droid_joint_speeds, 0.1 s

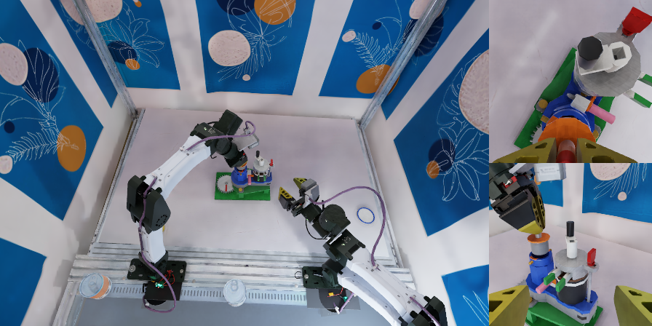R joints 37 33 17 15 1 0, 236 -136 243, 80 59 -2, 59 -81 -1, 55. L joints -33 105 106 -61 12 21, 357 29 221, 27 -42 -87, -85 -53 0, 12. Camera -165 18 991, 55 0 -84, 4 -100 3

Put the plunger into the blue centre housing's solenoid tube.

[0.00, 0.00, 0.00, 0.00, 0.00, 0.00, 0.41, 0.00, -0.01, -0.01, 0.01, 0.00, 0.00, 1.00]
